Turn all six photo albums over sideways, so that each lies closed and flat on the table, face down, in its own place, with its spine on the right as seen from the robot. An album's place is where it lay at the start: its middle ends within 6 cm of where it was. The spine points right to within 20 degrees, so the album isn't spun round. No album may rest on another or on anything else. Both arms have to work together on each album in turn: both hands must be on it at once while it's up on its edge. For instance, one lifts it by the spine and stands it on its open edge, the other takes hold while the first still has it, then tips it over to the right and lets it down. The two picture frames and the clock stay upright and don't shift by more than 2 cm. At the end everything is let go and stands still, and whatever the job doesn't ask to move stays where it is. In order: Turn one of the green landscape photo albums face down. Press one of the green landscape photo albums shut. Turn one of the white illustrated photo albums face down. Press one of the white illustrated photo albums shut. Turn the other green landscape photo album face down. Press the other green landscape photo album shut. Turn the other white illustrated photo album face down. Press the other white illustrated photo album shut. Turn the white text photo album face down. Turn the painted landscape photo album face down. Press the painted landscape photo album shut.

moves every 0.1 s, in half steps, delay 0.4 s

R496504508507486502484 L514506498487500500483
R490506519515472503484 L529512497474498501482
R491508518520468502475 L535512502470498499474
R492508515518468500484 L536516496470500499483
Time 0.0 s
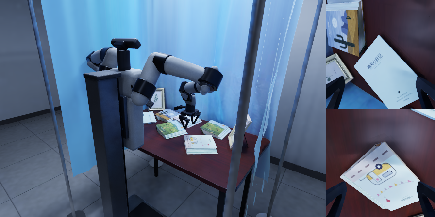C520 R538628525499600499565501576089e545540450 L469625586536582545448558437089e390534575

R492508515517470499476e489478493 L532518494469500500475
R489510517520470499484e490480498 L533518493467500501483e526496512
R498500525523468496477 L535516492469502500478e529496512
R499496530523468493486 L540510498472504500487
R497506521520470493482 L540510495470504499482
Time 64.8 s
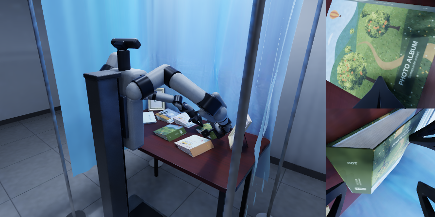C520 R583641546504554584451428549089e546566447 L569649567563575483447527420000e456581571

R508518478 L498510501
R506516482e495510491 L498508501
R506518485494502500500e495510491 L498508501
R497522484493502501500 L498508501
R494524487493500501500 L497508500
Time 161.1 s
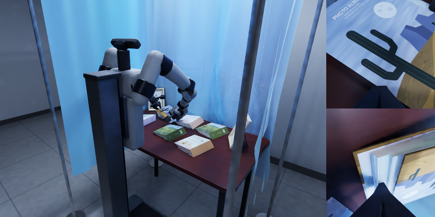C520 R519653613481572567438438549000e530564513 L496646635557582499485509402000e423547586

R510502487 L544446465491508508500
R511504485 L548448464491510508500
R510504487 L547450460488510513500
R505502490 L538464468489508509500
R505502490 L547464466491508505500
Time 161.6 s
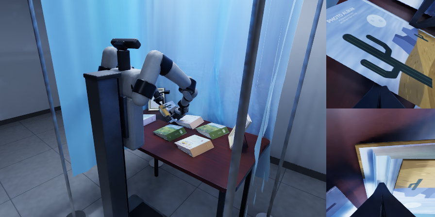C520 R520651612481571568438438548000e531563512 L501636631549587491480501402000e426540585

R505502490 L546466464491506511500
R504502492 L549468462489506512500
R506502492 L550470460491508508500
R512480480496504485500 L528484477495504504500
R521460466493508470500 L506494495
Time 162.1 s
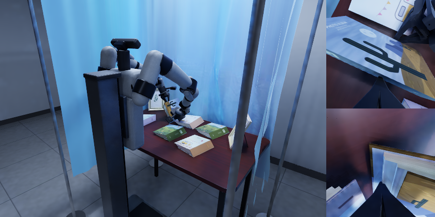C520 R522652610482572567438439549000e532562511 L511625623539590481473491404000e433534583

R533442467493512461514 L498498504
R542438470495514460505 L495498504
R524438469493512461508 L495496507
R504436473495510463500 L495496504
R486430486497508466522 L495498504
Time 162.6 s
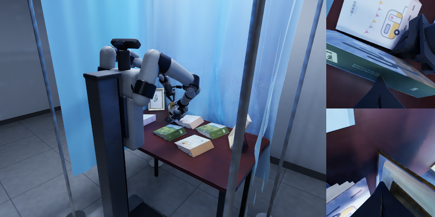C520 R522648604492576564432449552001e535555508 L520621616534590475469485406000e441533581

R472432492497506469519 L495498504
R475444495497504474510 L497498503
R462448498496502477524e481464511 L497498503
R462446498497504474523e478464514 L495498504
R457444499498502476513 L495496504
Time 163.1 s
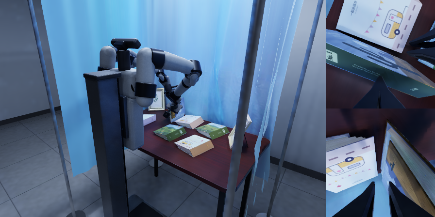C520 R523633598522577560424475560022e535538505 L519621616534590475470485406000e441533581

R463458505500498484500 L495498504
R469466503500498484521
R474466501500502482521
R464466504500498484512
R473472502498500486500
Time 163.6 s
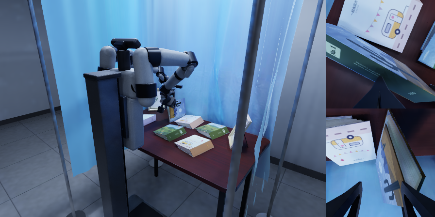C520 R514621597539573556422494562049e529529508 L519621617534591475470486406000e441533581

R487476500500502487500
R489482499501502492500
R490494501499500490510
R494500502498500486510
R494502502498500486505
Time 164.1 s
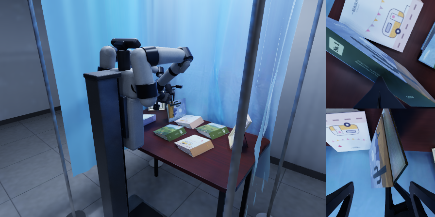C520 R508615597547569555421504562070e524524512 L519621617534591475470486406000e441533581

R501504502500502487500
R503502503501502486500
R500502503501502486500
R498502501499502490500
R504498502
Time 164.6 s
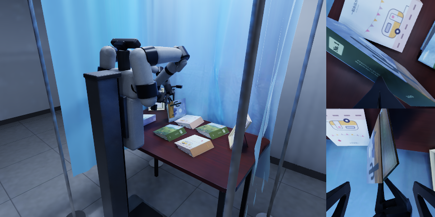C520 R503614597552565555421513560079e519523515 L519621617534591475470485406000e441533581

R508496501
R510496499
R510496499
R510496499
R507498499
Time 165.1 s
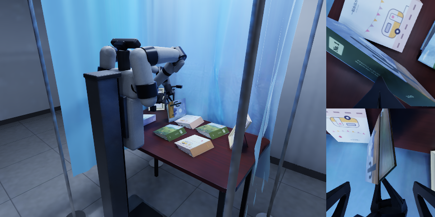C520 R502615598556562555422518560079e516524518 L519621617534591475470485406000e441533581

R506500498
R504500499
hold
hold
hold
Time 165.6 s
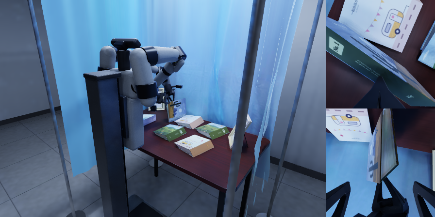C520 R502615598557561555422519560079e516524518 L519621617534591475470485406000e441533581

R509514524505498506500 L500500500497500503500
R516526547510496512500 L502500499497500505500
R523540549506496510492 L500500503499500508500
R524548538501496504492 L512498493498504507500
R521550534500496503488 L515498490498504507500
R521550534498496504492 L512500493498502507500
R511538525497496503460 L509500495
